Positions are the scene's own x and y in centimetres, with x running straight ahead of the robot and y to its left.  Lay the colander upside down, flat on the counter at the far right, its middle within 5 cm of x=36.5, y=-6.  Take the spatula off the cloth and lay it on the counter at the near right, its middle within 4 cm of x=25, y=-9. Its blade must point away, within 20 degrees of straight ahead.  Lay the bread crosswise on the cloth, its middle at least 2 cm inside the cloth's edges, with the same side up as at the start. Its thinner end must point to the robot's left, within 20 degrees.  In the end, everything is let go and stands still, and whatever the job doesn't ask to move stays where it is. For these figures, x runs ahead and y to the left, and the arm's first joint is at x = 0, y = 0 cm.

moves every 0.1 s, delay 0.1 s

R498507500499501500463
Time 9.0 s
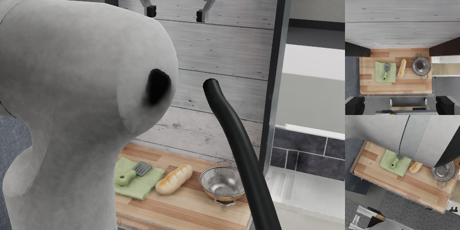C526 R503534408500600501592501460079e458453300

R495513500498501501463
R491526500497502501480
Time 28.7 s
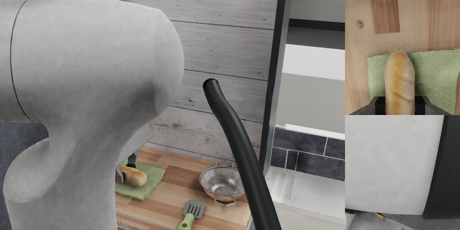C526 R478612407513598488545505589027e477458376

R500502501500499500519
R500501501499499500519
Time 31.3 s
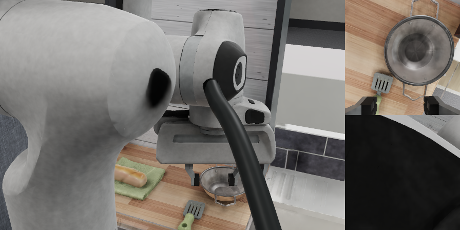C526 R522602385501599485600499495052e491451355

R507502498500505500500
R502501500
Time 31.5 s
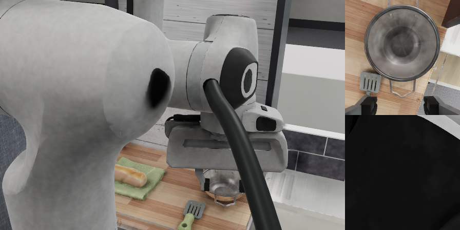C526 R525603384500599486599498489052e492451356

hold
hold
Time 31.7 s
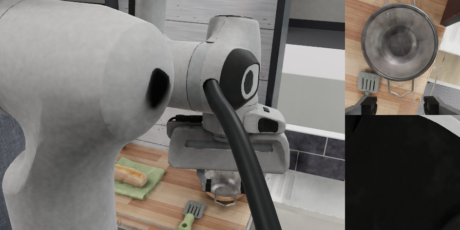C526 R525603384500599486599498488052e493452356

hold
hold
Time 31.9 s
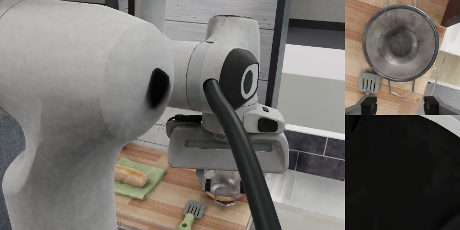C526 R525603384500599486599498488052e493452356

R501502500
R501504500
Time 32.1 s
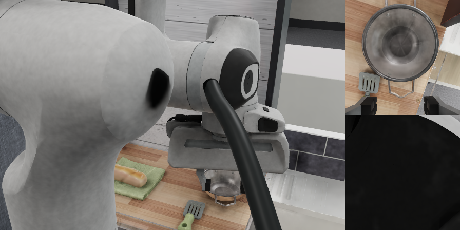C526 R525603384500599486599498488052e493452357

R501509500
R500511501
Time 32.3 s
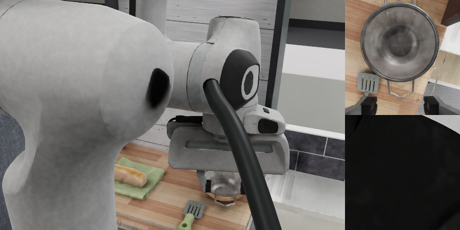C526 R525604384500599485599499488052e493452358

R500510500
R501507500
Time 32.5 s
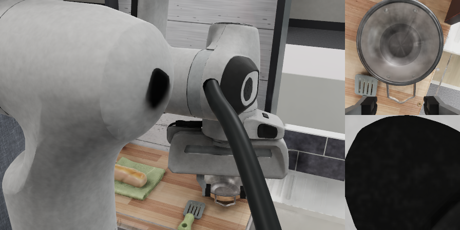C526 R525606384500599485599499488052e495454360

R501506501
R501508501
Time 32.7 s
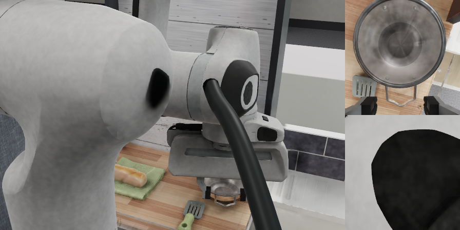C526 R525607384500599485599499488052e496454362

R500508501
R501506500
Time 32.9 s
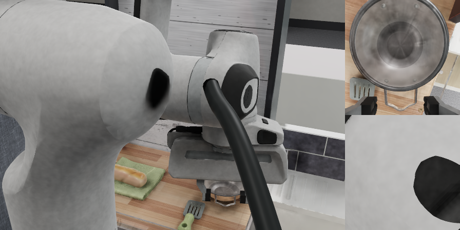C526 R525609384500599485599499488052e497456363

R500505500
R500503500
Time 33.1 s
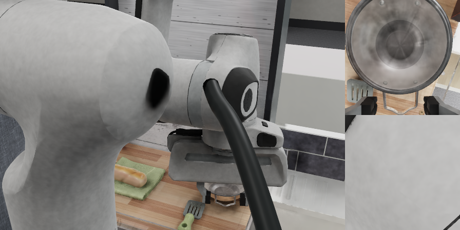C526 R525610384500599485599499488052e498456365

hold
hold
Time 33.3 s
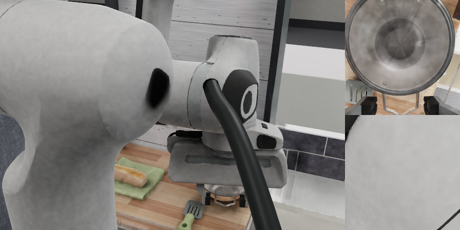C526 R525611384500599485599499488052e498457365

hold
R500500501501500500495
R500500500501500500495
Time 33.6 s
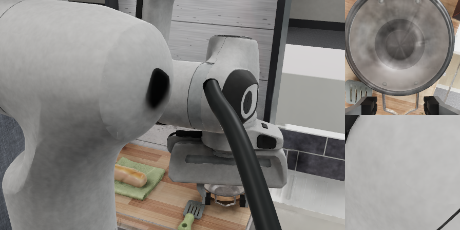C526 R525611384500599486599499488051e498457365

R500500499500500500495
R500500499500500500495
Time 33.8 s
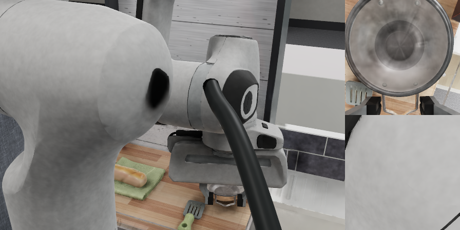C526 R525611384500599486599499488043e498457365

R500500500500500500495
R501500500500500500495
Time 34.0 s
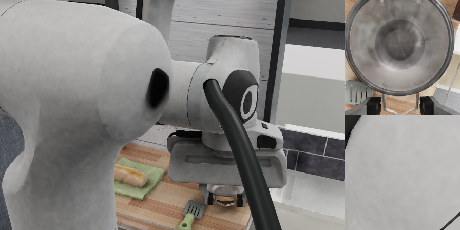C526 R525611384500599486599499488040e498457365

R501500500500500500495
R500500500500500500495
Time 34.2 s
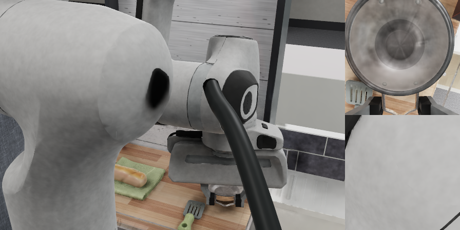C526 R525611384500599486599499488037e498457365

R500500500500500500495
R500500500500500500508
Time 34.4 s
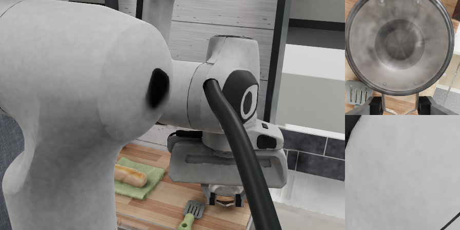C526 R525611384500599486599499488037e498457365

hold
hold
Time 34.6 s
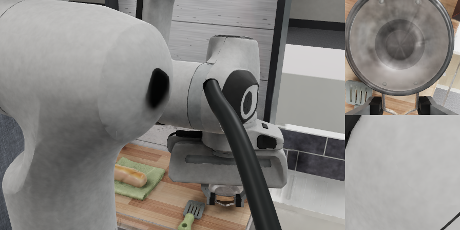C526 R525611384500599486599499488037e498457365

hold
R499496501499499501500
R499492501
